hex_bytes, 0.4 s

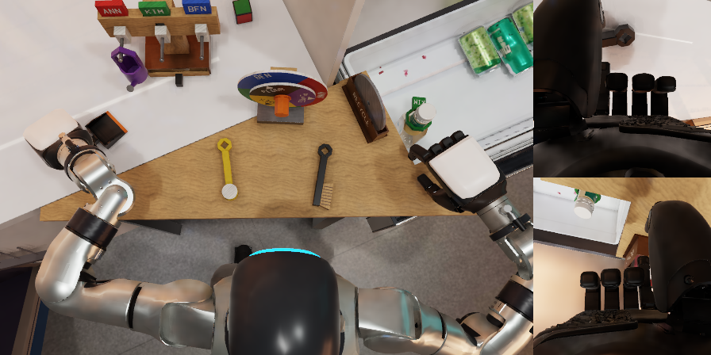R 283 800 165, -57 81 16, -48 -49 73, 36, tips -65 74 187, -70 128 192, -56 85 122, -74 95 116, -93 101 109. L -358 835 216, -7 98 18, 66 18 -73, 43, tips -25 -63 198, -26 -127 204, -29 -83 134, -49 -87 131, -70 -93 128. Camera 878, 0 98 18, 100 0 0

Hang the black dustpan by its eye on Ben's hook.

800800800800800800A2B8008008008008008008008008008008008008008008007DA81C80781F7D77DE961800800800800800800800800800800800800800800800
